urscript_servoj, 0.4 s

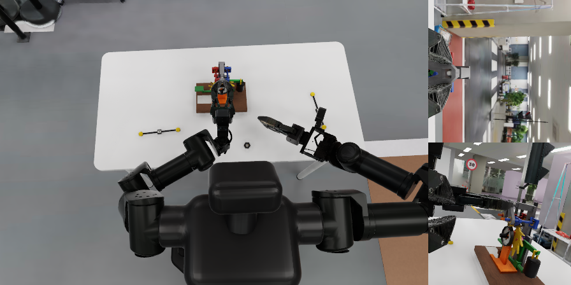R joints -15 -82 50 -122 -131 8 22, 389 -117 219, 51 85 -16, 9 -23 -97, 17. L joints -25 26 -61 -106 31 3 61, 549 22 215, 100 -2 -2, -2 -100 1, 26. Camera -24 57 1250, 30 0 -95, -2 -100 -1
servoj([-0.2533, -1.4264, 0.8685, -2.1345, -2.2922, 0.1443, 0.3800]) # right
rq_move(210) # right
servoj([-0.4450, 0.4496, -1.0706, -1.8496, 0.5347, 0.0580, 1.0564]) # left
rq_move(186) # left

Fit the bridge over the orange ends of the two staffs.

rq_move(208) # right
servoj([-0.4307, 0.4608, -1.0777, -1.8653, 0.5264, 0.0575, 1.0667]) # left
rq_move(255) # left
